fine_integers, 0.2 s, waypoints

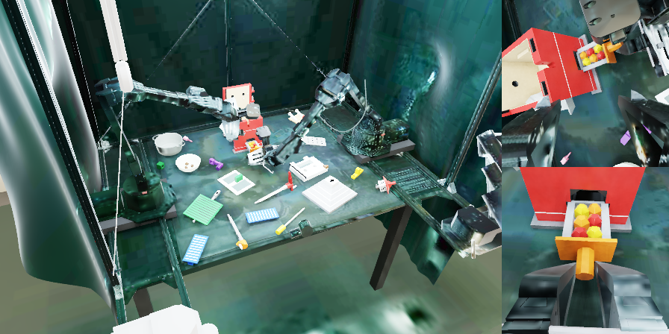R 103 -12 32, 86 2 -51, 3 -100 2, 15. L 90 76 193, 40 -54 -74, -78 22 -59, 55. Camera -1021 484 936, 73 -30 -62, -38 -93 0
10291,-1247,3186,27221,632,15605,1484,9043,7586,19320,-15760,24190,-11181,5520

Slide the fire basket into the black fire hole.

11185,-1300,3116,27213,593,15615,0,9040,7577,19292,-15766,24190,-11174,5520
